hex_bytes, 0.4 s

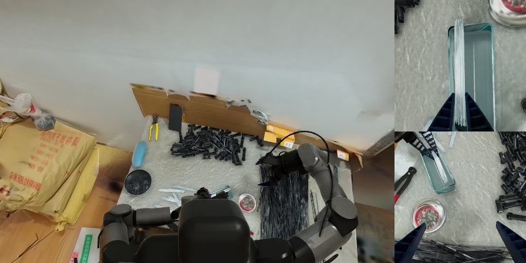R 311 1141 417, -59 81 0, 0 0 100, 97. L 88 1262 338, 38 80 46, 40 31 -86, 13. Camera 1313, 1 87 49, 100 -2 0

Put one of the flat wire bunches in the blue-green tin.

8008008008008008000897888268468087BA7F3FFF
